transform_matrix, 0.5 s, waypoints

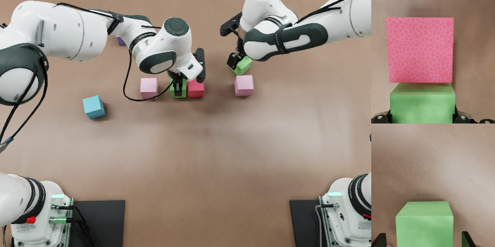R 525 -193 47, -2 1 -100, 63 -78 -2, 89. L 424 59 41, -1 2 -100, -100 -1 1, 59. Camera -98 24 1029, 35 1 -94, -1 -100 -1
right matrix: 0.779 0.626 -0.019 0.525 0.626 -0.779 0.008 -0.193 -0.010 -0.019 -1.000 0.047; gripper: 0.089
left matrix: 0.014 -1.000 -0.011 0.424 -1.000 -0.014 0.018 0.059 -0.019 0.011 -1.000 0.041; gripper: 0.059

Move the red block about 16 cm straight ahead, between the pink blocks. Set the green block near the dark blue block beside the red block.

right matrix: 0.774 0.633 -0.008 0.529 0.633 -0.774 -0.003 -0.193 -0.009 -0.002 -1.000 0.034
left matrix: 0.012 -1.000 -0.001 0.426 -1.000 -0.012 0.007 0.058 -0.007 0.001 -1.000 0.036; gripper: 0.019
